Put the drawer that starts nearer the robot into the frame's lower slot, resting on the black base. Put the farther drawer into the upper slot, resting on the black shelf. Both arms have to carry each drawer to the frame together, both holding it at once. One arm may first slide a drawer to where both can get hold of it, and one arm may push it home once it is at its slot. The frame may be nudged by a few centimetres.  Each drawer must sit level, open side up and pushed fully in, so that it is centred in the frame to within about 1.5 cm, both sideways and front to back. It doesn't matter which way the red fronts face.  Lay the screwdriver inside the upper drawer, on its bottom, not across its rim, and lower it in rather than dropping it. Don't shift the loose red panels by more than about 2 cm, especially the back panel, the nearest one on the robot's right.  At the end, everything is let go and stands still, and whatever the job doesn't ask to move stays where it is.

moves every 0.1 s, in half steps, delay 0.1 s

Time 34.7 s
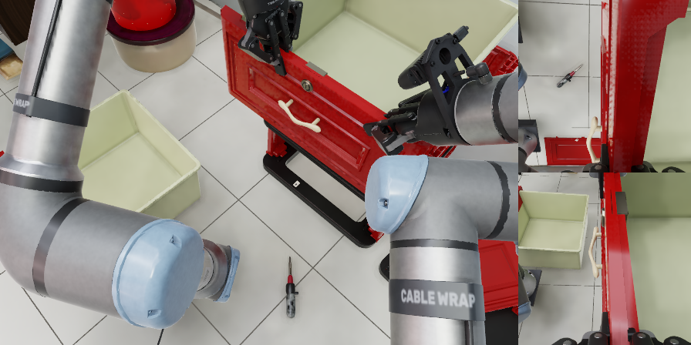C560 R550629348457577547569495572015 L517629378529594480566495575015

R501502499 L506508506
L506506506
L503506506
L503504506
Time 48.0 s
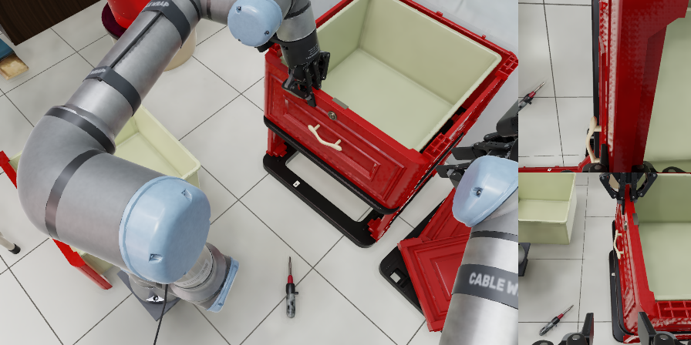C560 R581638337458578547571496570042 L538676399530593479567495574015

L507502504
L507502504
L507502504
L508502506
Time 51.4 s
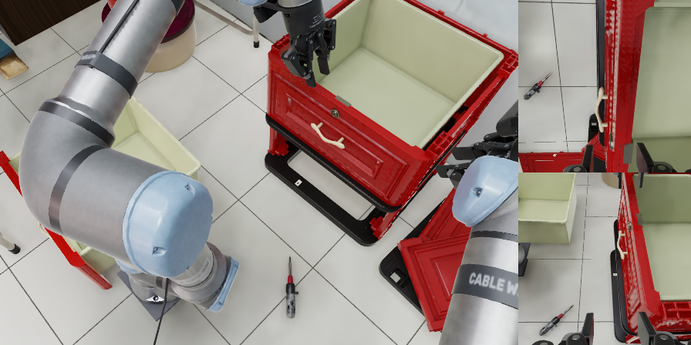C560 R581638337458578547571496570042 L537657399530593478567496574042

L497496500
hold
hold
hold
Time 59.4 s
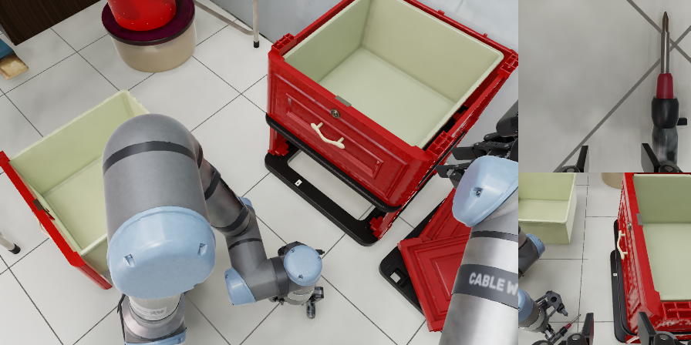C560 R581638337458578547571496570042 L529775313500600500600500498050

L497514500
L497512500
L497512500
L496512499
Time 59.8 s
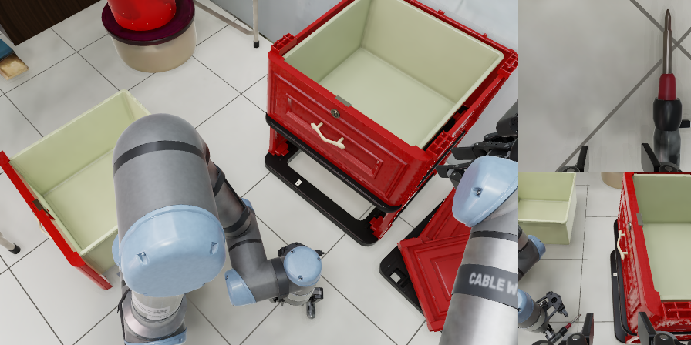C560 R581638337458578547571496570042 L529776313500600500600500498050

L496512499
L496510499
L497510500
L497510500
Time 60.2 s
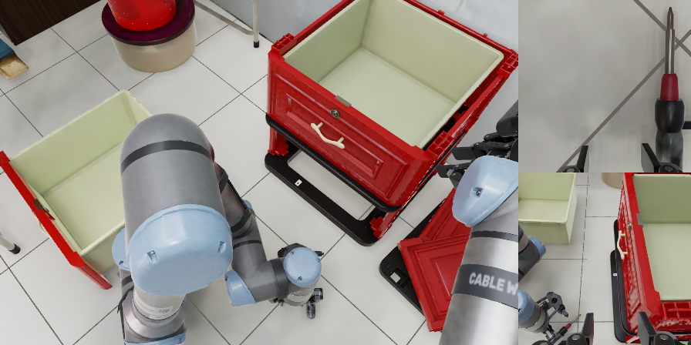C560 R581638337458578547571496570042 L529777313500600500600500498050

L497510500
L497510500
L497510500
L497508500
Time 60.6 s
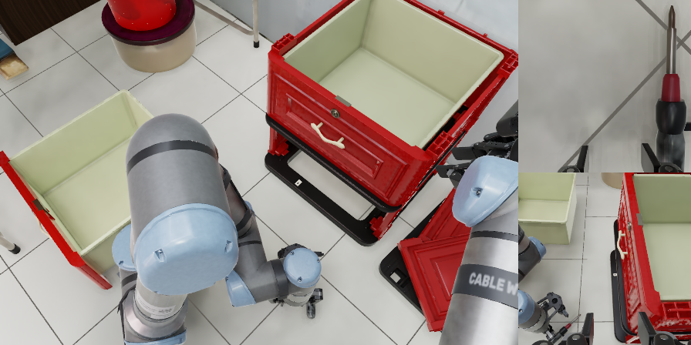C560 R581638337458578547571496570042 L529778313500600500600500498050

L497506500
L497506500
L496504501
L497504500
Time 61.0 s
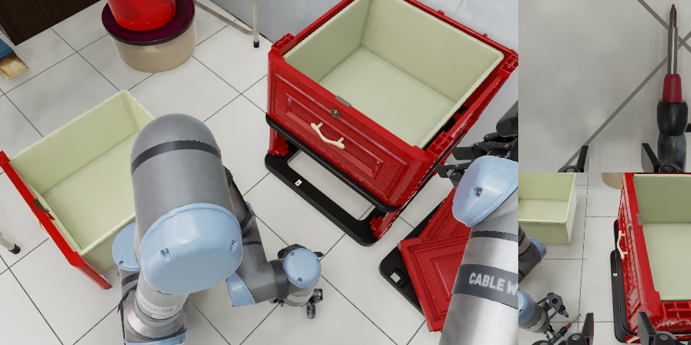C560 R581638337458578547571496570042 L529779313500600500600500498050

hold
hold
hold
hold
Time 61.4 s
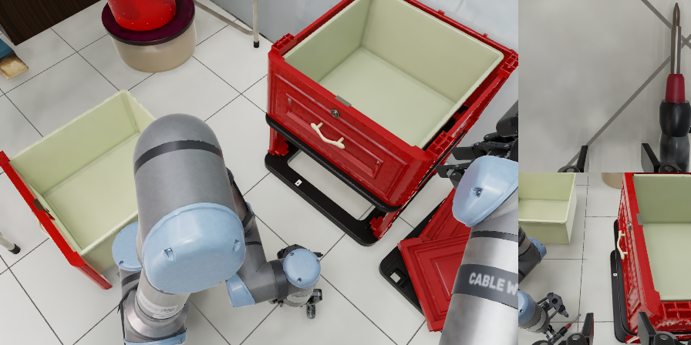C560 R581638337458578547571496570042 L528779313500600500600500498050

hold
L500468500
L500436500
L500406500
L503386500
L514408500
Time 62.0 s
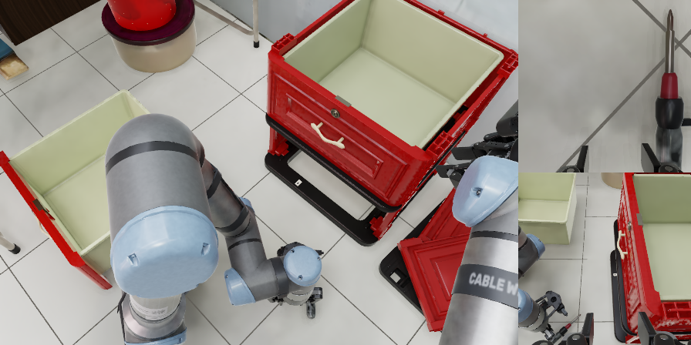C560 R581638337458578547571496570042 L528774313499600500600501498050

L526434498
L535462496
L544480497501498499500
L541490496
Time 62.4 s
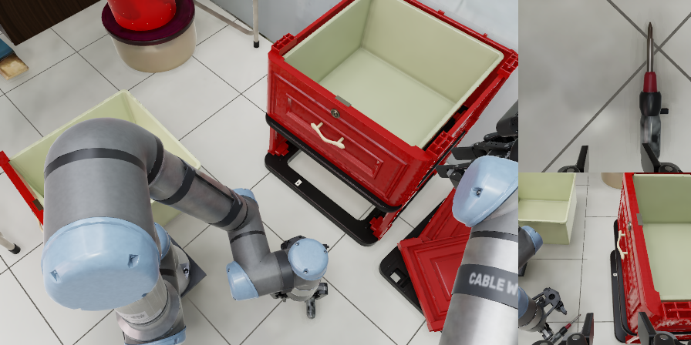C560 R581638337458578547571496570042 L530765313499600500600501498050

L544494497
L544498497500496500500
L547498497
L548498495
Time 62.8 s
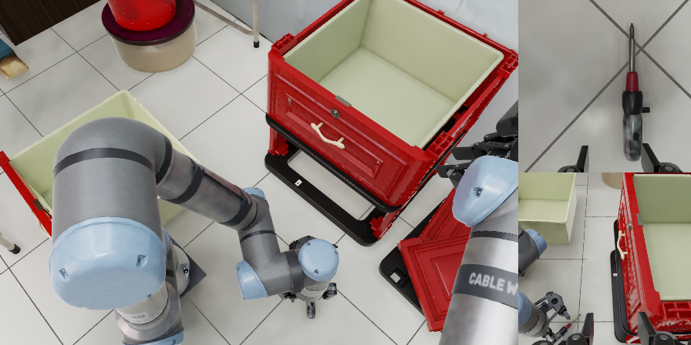C560 R581638337458578547571496570042 L536764313500600500600500499050

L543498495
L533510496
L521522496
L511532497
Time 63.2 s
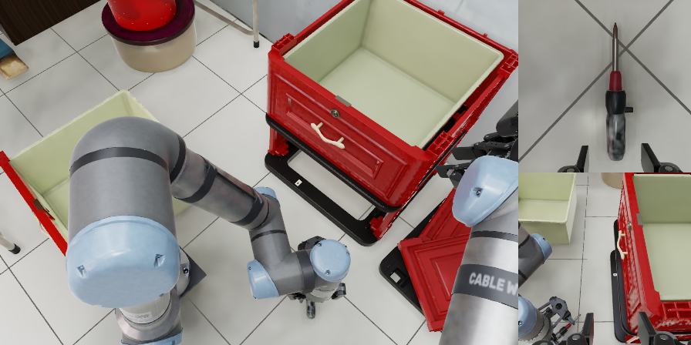C560 R581638337458578547571496570042 L540764312500600500600500500050

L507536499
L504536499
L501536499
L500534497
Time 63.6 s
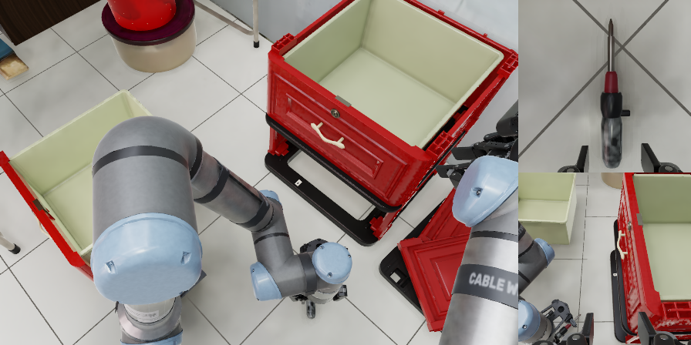C560 R581638337458578547571496570042 L542768312500600500600500500050

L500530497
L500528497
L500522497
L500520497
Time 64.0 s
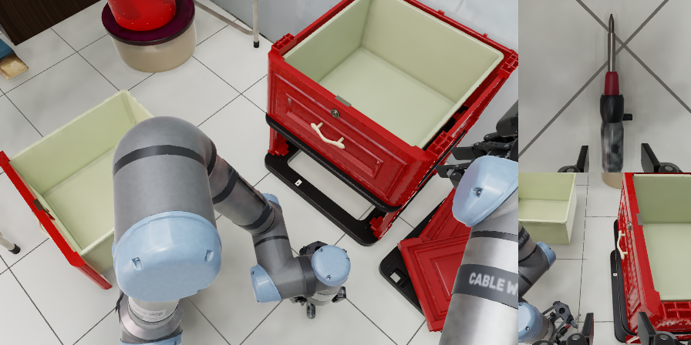C560 R581638337458578547571496570042 L542772312500600500600500500050

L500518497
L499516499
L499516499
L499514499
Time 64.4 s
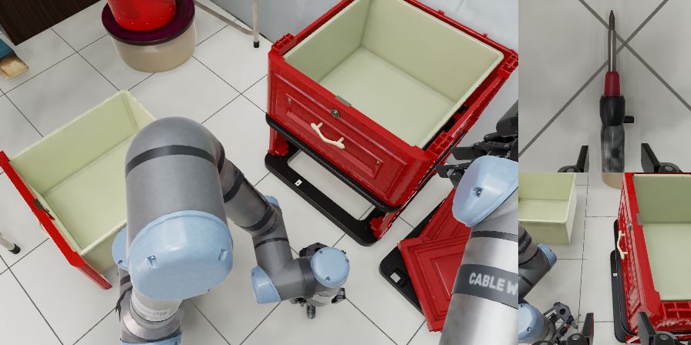C560 R581638337458578547571496570042 L542774312500600500600500500050

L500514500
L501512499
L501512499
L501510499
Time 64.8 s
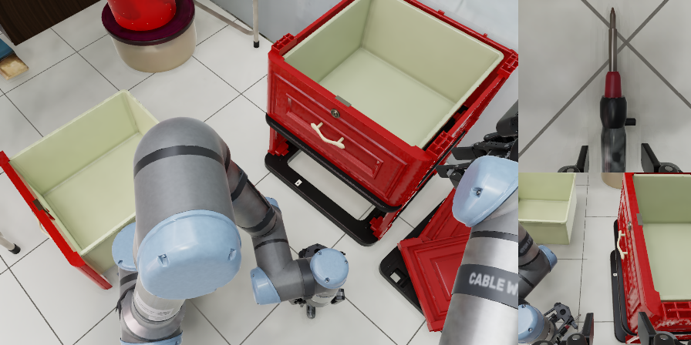C560 R581638337458578547571496570042 L542776312500600500600500500050

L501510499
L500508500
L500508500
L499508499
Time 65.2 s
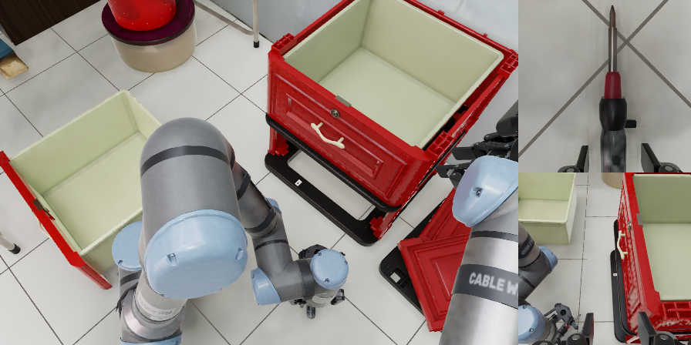C560 R581638337458578547571496570042 L542777312500600500600500500050

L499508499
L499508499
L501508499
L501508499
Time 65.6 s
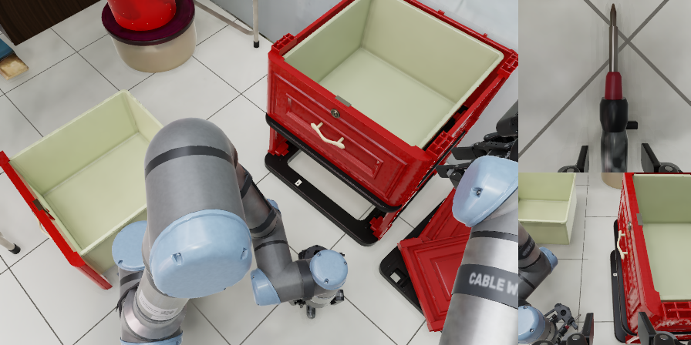C560 R581638337458578547571496570042 L542778312500600500600500500050

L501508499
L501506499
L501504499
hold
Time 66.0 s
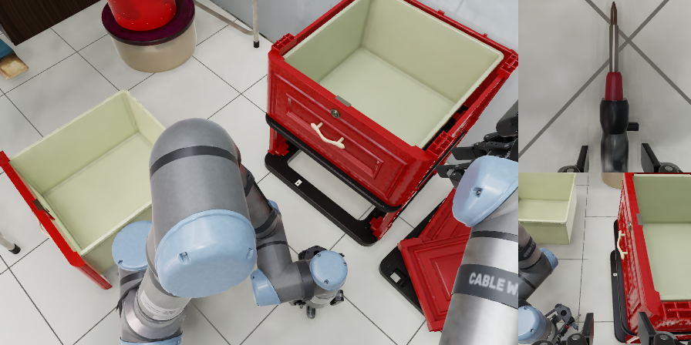C560 R581638337458578547571496570042 L541779312500600500600500500050

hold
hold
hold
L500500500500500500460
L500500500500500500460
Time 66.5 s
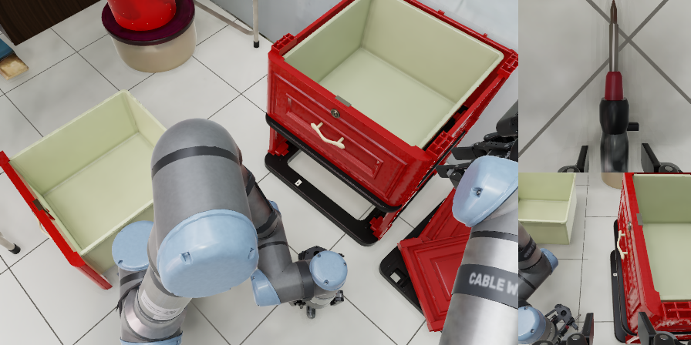C560 R581638337458578547571496570042 L542779312500600500600500500050

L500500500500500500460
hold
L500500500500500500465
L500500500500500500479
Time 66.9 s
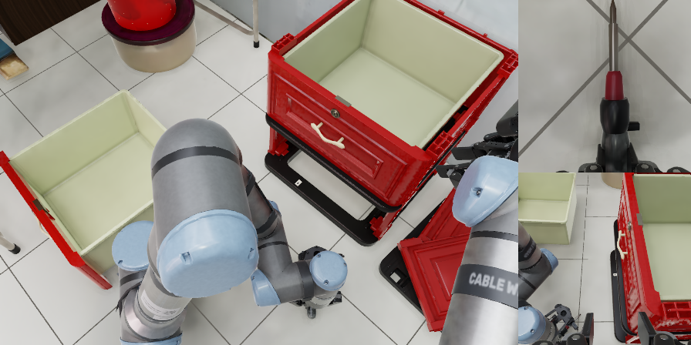C560 R581638337458578547571496570042 L542779312500600500600500500021

L500500500500500500479
L500500500500500500479
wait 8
L500480500
L500460500
L500416503
L503376506
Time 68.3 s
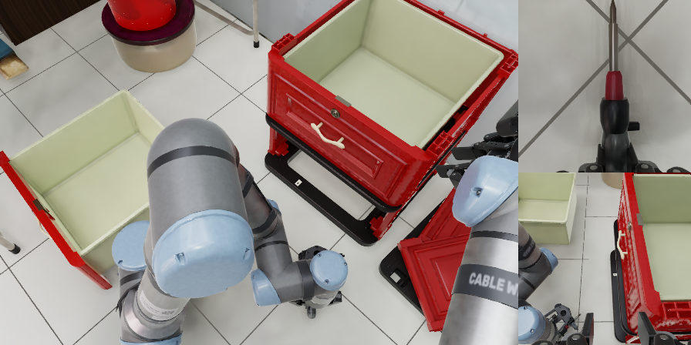C560 R581638337458578547571496570042 L541777312499600500600501500021

L505346511
L507328516
L505364514
L503404511
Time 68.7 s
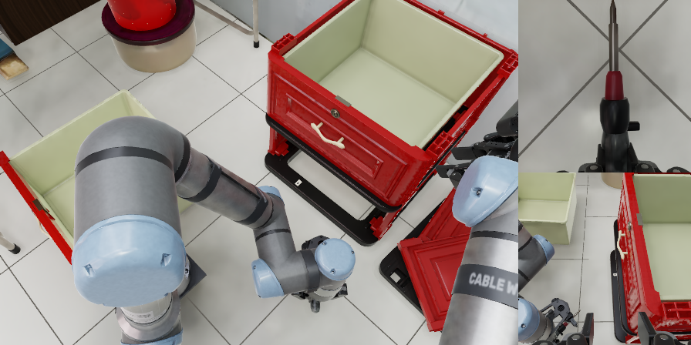C560 R581638337458578547571496570042 L542761313500600500600500500021

L501444507
L499472504
L500488503
hold
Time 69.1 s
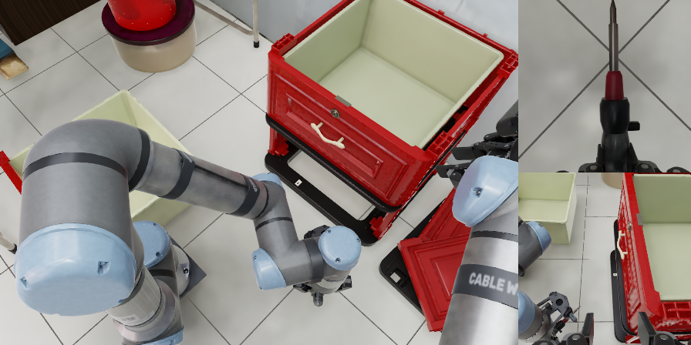C560 R581638337458578547571496570042 L542751314500600500600500500021

L500508500
L501510499
L501510499
L499510499
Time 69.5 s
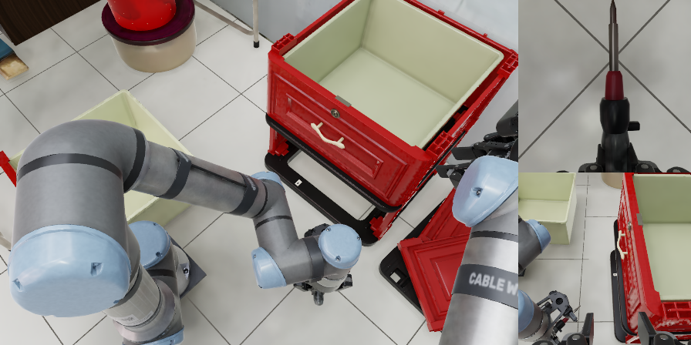C560 R581638337458578547571496570042 L543750314500600500600500500021

L497508497
L497506497
hold
hold
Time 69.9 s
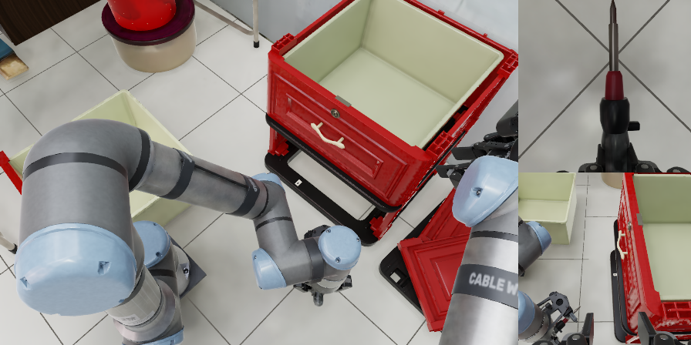C560 R581638337458578547571496570042 L543752314500600500600500500021

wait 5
L501496501
hold
hold
hold
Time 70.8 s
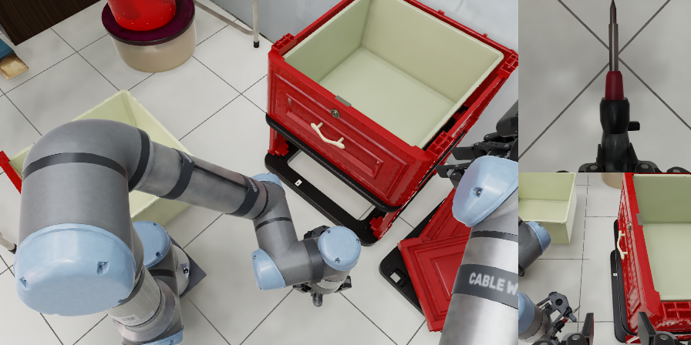C560 R581638337458578547571496570042 L542752314500600500600500500021

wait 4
L498462513506500500490
L500422525510500499490
L499380540514500500490
L499350548517500500490
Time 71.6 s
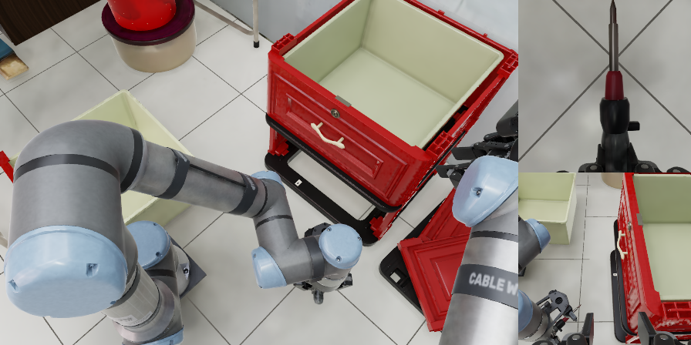C560 R581638337458578547571496570042 L543748315500600502600500500021

L499332554520502500490
L498322558520502500490
L498362544517502500490
L498360547517502500490
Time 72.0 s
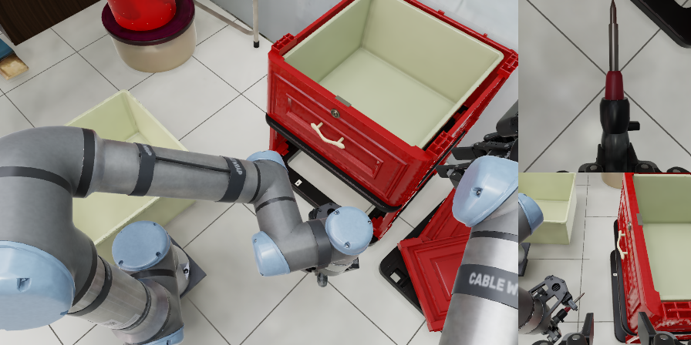C560 R581638337458578547571496570042 L543729322500600509600500500021

L499358548517502500490
L502344557517502500490
L502332562518502499490
L502368548514502500490
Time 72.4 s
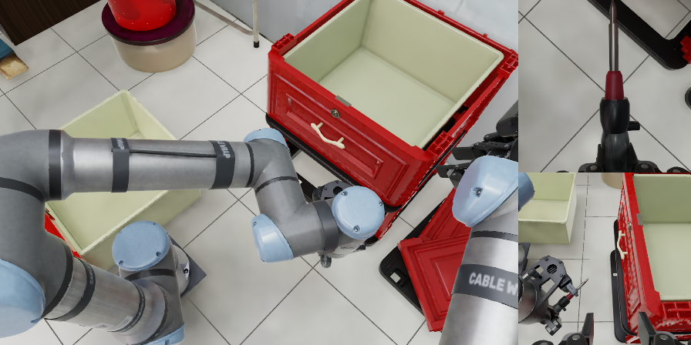C560 R581638337458578547571496570042 L543712328500599516600500499021

L505366554514502500490
L506362558514502500490
L512350570514504500490
L516340582514504500490
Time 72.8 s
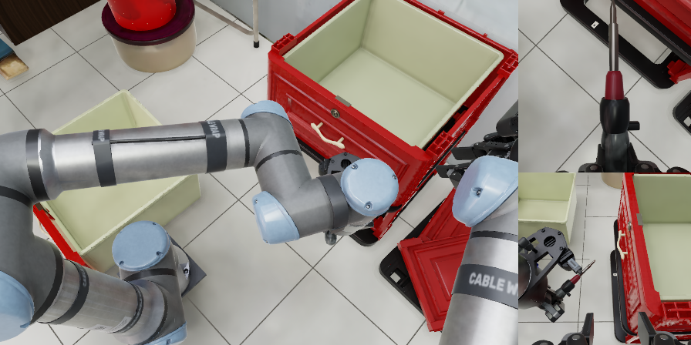C560 R581638337458578547571496570042 L544695334500597522600500498021

L522342595511506500490
L518380577508506500490
L524386582506506500490
L535398597501508501490
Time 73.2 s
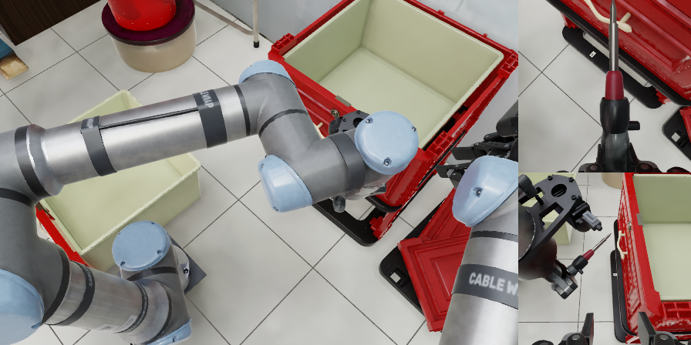C560 R581638337458578547571496570042 L546676344501596527600500496021

L545400615499512501490
L543420605496510501490
L538442588494510500490
L531462570494508500490
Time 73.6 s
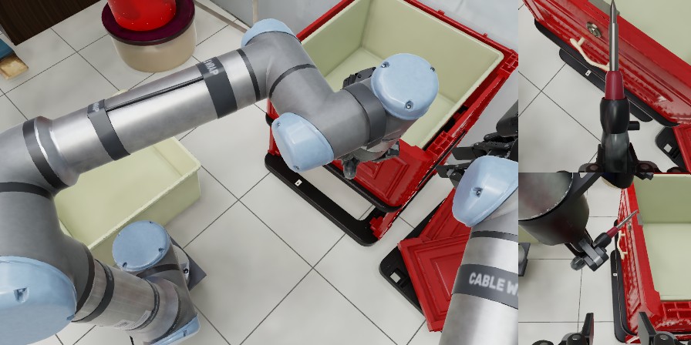C560 R581638337458578547571496570042 L551664357502596527600501492021

L526474556494506500490
L525482549496506501490
L523484544496504501490
L522486543496504501490
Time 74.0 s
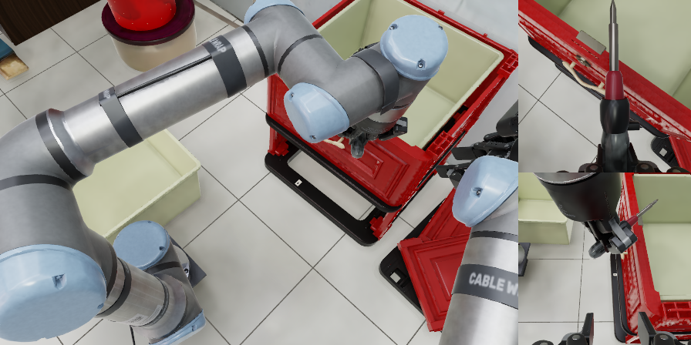C560 R581638337458578547571496570042 L554660364503597525599500489021

L520488541
L520488541496504501490
L522490540494504500490
L522492540494506500490
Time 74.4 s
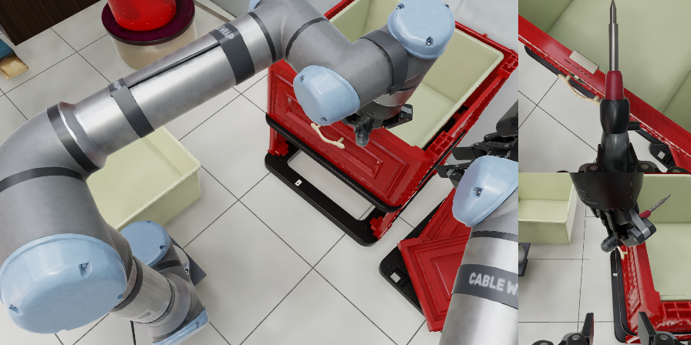C560 R581638337458578547571496570042 L557658369503597524599500487021

L523492541494506500490
L523492541494506500490
L523494541496506501490
L523494541494504503490
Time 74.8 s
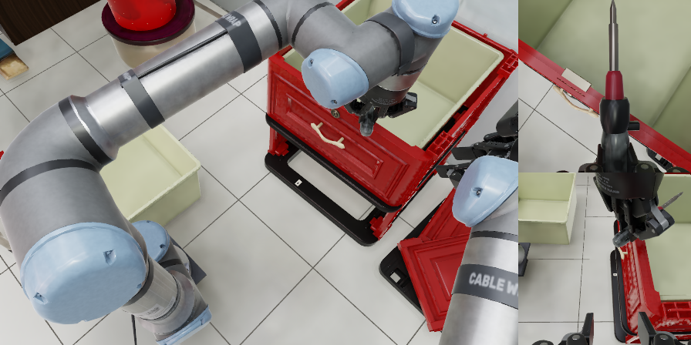C560 R581638337458578547571496570042 L559657374503598522599500485021

L522494540494504503490
L523494541493504501490
L523496541494504500490
L523496541494504500490
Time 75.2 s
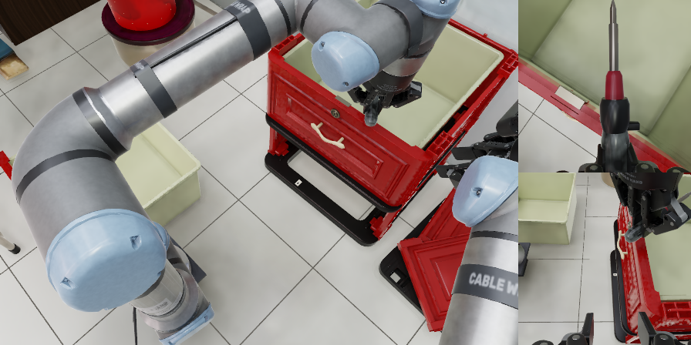C560 R581638337458578547571496570042 L562656379503598520599500483021

L523498541494506500490
L525498543493506501490
L525498543493506501490
L523498544493506501490
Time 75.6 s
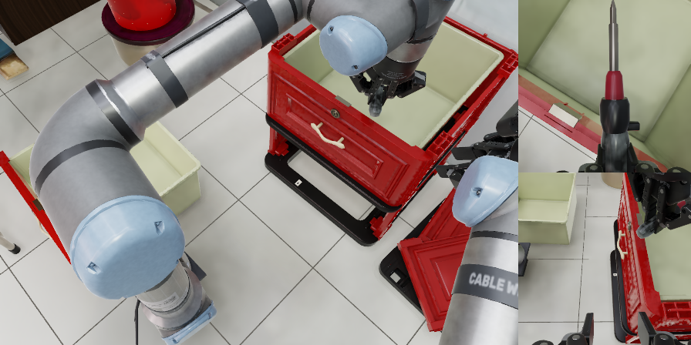C560 R581638337458578547571496570042 L565655384503598517598500481021

L523498541494504503490
L523498541494504503490
L523498541494504503490
L523498541493504501490
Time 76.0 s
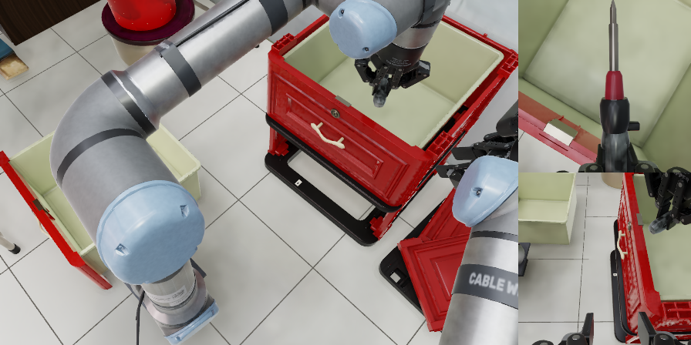C560 R581638337458578547571496570042 L567655389503599515598500479021

L523500541493504501490
L525500543493506501490
L525500543493506501490
L525500543494506500490
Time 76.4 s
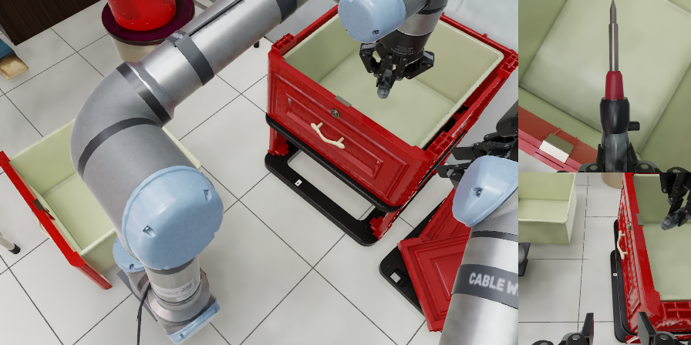C560 R581638337458578547571496570042 L570654394503599512597500477021

L523500541496504501490
L523502541496504501490
L523506541494504503490
L523508541493504501490
